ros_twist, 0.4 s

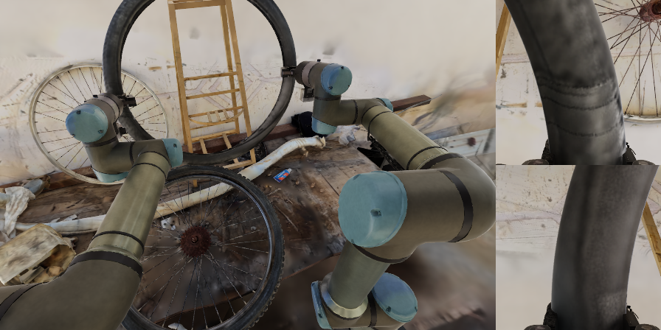R 694 -390 577, 96 -14 -23, 16 98 7, 44. L 783 220 573, 96 -14 -23, 16 98 8, 44. Camera -66 118 908, 69 -28 -67, -42 -91 -4

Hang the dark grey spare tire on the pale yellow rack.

right_twist: {linear: {x: 0.051, y: -0.011, z: 0.004}, angular: {x: 0.00, y: -0.02, z: 0.00}}
right_gripper: {position: 0.005}
left_twist: {linear: {x: 0.055, y: -0.014, z: 0.002}, angular: {x: 0.00, y: -0.02, z: 0.00}}
left_gripper: {position: 0.006}
